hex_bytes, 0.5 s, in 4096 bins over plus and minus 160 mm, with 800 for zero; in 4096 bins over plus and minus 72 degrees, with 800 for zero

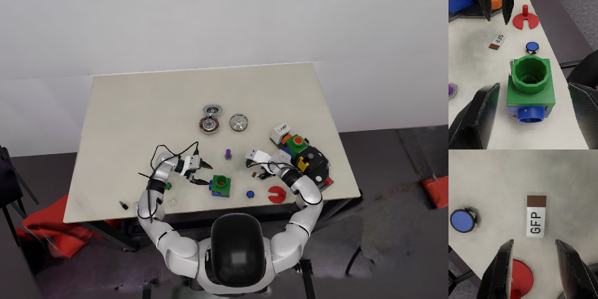R 161 990 452, -24 96 12, 47 0 88, 39. L -57 916 410, 87 48 -11, -13 2 -99, 59. Camera 1049, 0 87 50, 100 0 0

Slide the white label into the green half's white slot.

80281B8628037E980A86380D80A80380180080047A
